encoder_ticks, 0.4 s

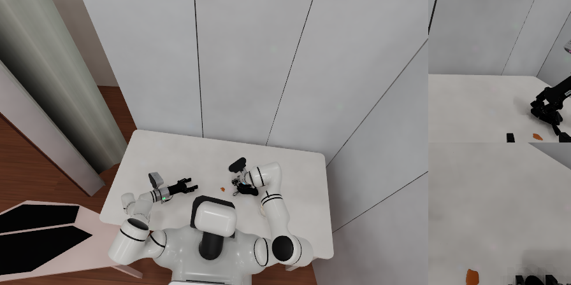R joints 95 106 -59 60 -76 -19 57, 451 -105 34, 37 25 -90, 66 -75 6, 34. L joints -33 -118 164 -22 -25 90 -68, 383 129 94, 51 -81 -30, -71 -59 39, 64. Camera -158 -22 1326, 55 4 -84, 7 -100 0
3128,3255,1378,2735,1188,1827,2700,34,1674,701,3916,1801,1767,3074,1280,64

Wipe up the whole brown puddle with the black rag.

3109,3249,1360,2703,1119,1815,2763,30,1674,701,3916,1801,1767,3074,1280,64
